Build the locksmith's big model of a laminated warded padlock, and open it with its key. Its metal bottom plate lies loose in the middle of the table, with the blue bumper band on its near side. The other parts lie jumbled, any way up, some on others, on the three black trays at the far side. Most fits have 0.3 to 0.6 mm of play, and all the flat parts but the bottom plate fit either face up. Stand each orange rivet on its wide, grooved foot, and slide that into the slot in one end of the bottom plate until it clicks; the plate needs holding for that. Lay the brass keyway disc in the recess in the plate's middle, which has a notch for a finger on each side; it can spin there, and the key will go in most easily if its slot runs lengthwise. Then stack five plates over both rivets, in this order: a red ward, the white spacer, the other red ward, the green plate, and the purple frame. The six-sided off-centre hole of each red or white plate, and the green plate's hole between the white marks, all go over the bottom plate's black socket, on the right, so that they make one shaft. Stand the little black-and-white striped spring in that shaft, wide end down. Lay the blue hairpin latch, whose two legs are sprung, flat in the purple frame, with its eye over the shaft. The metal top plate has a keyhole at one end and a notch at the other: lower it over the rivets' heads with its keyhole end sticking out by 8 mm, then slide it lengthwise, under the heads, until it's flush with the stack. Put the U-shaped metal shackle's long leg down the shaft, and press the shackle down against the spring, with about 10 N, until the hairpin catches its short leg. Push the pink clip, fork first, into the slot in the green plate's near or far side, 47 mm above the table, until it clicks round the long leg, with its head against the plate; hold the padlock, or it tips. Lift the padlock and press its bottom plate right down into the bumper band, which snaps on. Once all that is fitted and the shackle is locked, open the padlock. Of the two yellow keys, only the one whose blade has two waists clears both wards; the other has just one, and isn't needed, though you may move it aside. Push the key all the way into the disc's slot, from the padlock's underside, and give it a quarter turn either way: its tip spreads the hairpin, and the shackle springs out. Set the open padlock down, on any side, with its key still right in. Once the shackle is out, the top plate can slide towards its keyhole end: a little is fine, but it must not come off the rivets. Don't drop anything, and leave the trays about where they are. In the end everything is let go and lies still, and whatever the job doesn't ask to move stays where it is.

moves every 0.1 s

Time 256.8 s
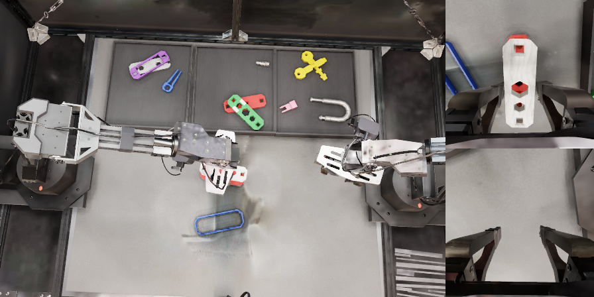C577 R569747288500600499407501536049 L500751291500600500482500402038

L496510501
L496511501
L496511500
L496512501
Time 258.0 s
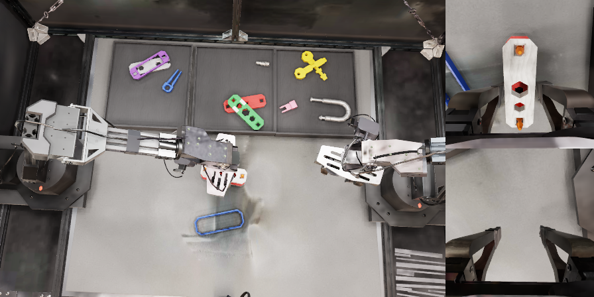C577 R569747288500600499407501536049 L500758291500600500481500402038

L495510501
L496511501
L495509500
L496510500
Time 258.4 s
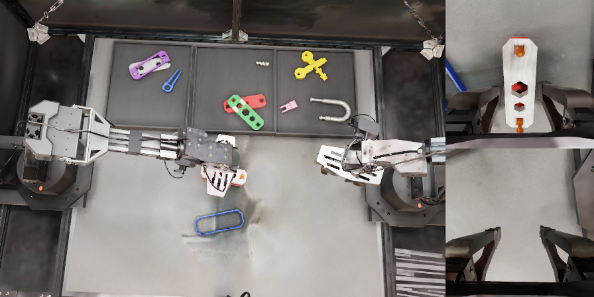C577 R569747288500600499407501536049 L500760291500600500481500402038

L496510500
L495510501
L496510501
L495511501
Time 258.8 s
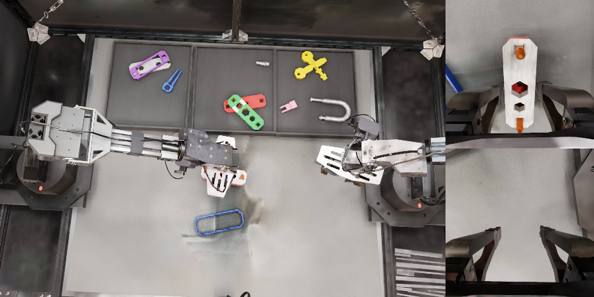C577 R569747288500600499407501536049 L500762291500600500481500402038

L496509501
L495508500
L495507500
L495505500
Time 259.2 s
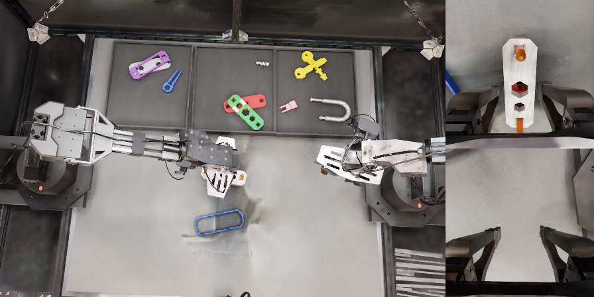C577 R569747288500600499407501536049 L500764291500600500481500402038

L495504501
L495504501
L495504501
L497502500
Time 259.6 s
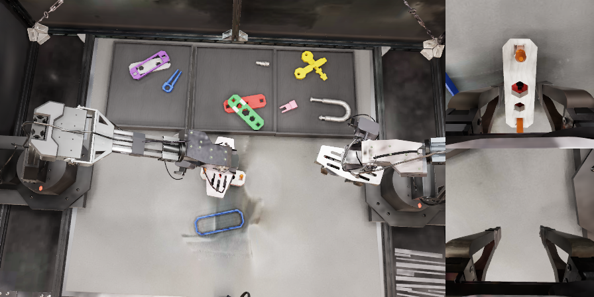C577 R569747288500600499407501536049 L499765291499600500481500402038

L497502500
L498501501
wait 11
L500500500500500500514
L500500501500499499513
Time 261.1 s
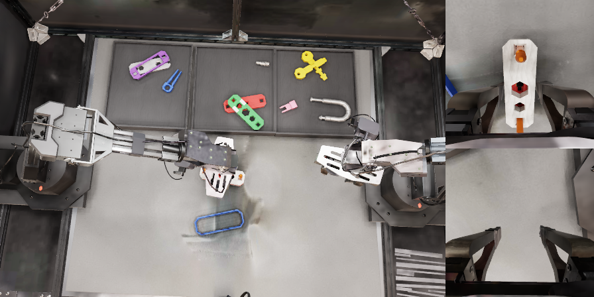C577 R569747288500600499407501536049 L498765291499600500481500402043

L500500500500500500511
L502499500
L503498499
L503499500
L503498500
L503498500
hold
